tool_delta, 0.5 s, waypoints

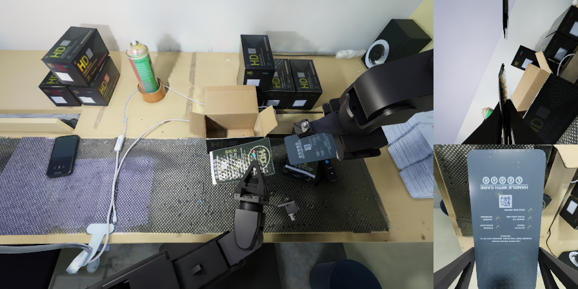R 269 358 212, 20 97 14, -8 -12 99, 73. L 105 451 190, 14 -24 96, 43 89 16, 6. Base. Camera 624, 2 88 48, 100 -2 0

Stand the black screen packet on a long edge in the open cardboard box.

R508501498499496498460 L500500500500500500494 B500500500
